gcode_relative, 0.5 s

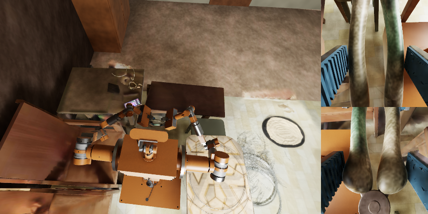R 366 -41 104, 0 58 -81, 100 0 0, 57. L 368 41 100, -3 -59 -81, -100 3 1, 55. Camera -146 -50 1362, 46 3 -89, 11 -99 2

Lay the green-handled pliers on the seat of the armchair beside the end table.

T1 G91 G1 X-0.1 Y0.0 Z0.0 A0.0 B0.0 C0.0 S16.1
T2 G91 G1 X1.4 Y0.0 Z0.9 A0.0 B0.0 C0.0 S73.7
